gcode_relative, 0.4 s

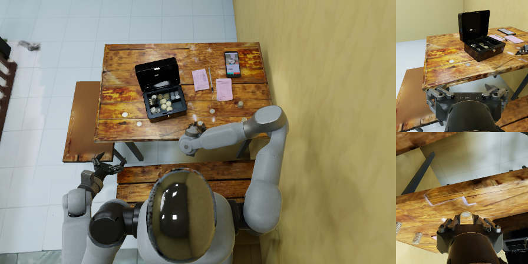R 501 -68 11, 64 -17 -75, 25 97 0, 31. L 309 339 110, 79 -22 -57, -28 -96 -2, 102. Camera -41 -23 1238, 37 -2 -93, -3 -100 1

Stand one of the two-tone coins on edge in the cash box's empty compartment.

T1 G91 G1 X3.6 Y5.9 Z36.3 A8.2 B9.2 C-6.8 S0.0
